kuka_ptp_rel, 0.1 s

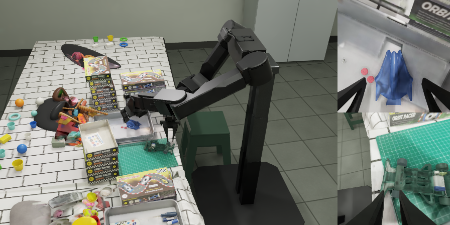R joints -30 4 50 -78 -29 35 50, 378 146 37, 9 73 -68, 99 -14 -2, 23. L joints 67 -7 -91 51 69 -12 -48, 563 -47 45, 21 -35 -91, -87 -50 -1, 87. Camera 545 1630 1222, -9 -82 -56, -99 11 0

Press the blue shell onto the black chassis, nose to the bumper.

R: PTP_REL {A1 1.08, A2 -0.22, A3 -0.27, A4 -1.56, A5 0.74, A6 -2.05, A7 0.85}
R: GRIP(22.2)
L: PTP_REL {A1 -0.28, A2 -0.36, A3 -0.14, A4 0.50, A5 -0.29, A6 0.28, A7 0.24}
L: GRIP(88.1)
